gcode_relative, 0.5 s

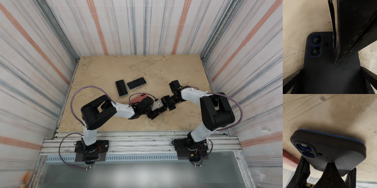R 243 -141 28, -5 54 -84, -88 -42 -22, 0. L 239 -111 14, 32 -68 -66, -90 -43 0, 75. Camera -114 -2 849, 50 0 -87, -1 -100 0

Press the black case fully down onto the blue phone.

T1 G91 G1 X-3.9 Y-4.5 Z-5.0 A-1.6 B1.0 C-0.2 S0.0
T2 G91 G1 X-1.0 Y1.0 Z11.4 A-0.8 B-0.7 C0.2 S93.2
